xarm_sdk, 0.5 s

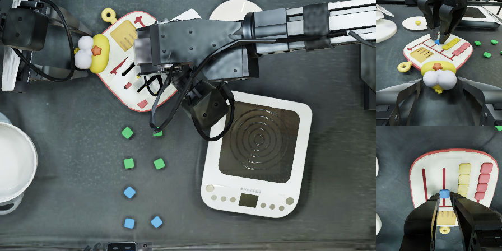R -20 -43 34, 1 2 -100, -68 74 1, 13. L -9 59 17, -14 -87 -47, -99 13 5, 53. Camera -114 -1 884, 0 -11 -99, 0 -99 11
right.set_servo_cartesian([-20.0, -43.5, 33.5, 179.5, 1.6, -137.5])
right.set_gripper_position(172)
left.set_servo_cartesian([-8.9, 59.2, 16.9, 174.4, -61.5, -92.8])
left.set_gripper_position(716)

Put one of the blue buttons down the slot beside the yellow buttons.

right.set_servo_cartesian([-32.2, -51.7, 34.5, 178.9, 1.7, -137.5])
right.set_gripper_position(0)
left.set_gripper_position(194)
